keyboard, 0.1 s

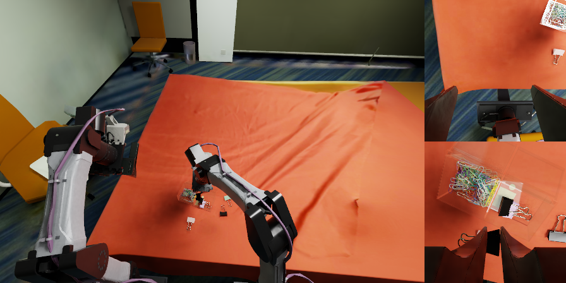R -51 716 413, -18 91 38, 98 17 5, 15. L -296 524 367, 3 89 46, 100 -1 -5, 87. Camera 823, 0 72 70, 100 -1 0

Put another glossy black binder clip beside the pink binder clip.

R> a10 r1 s6 l1 x15
